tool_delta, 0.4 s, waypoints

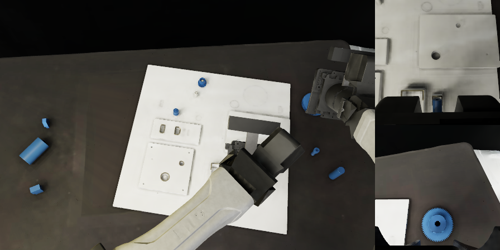R 328 682 368, 10 74 66, 99 0 -16, 51. L 116 690 186, 7 88 46, 99 0 -15, 11. Camera 735, 1 91 42, 100 -1 0

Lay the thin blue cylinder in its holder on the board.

R506500506500499500499 L500500500500500500494
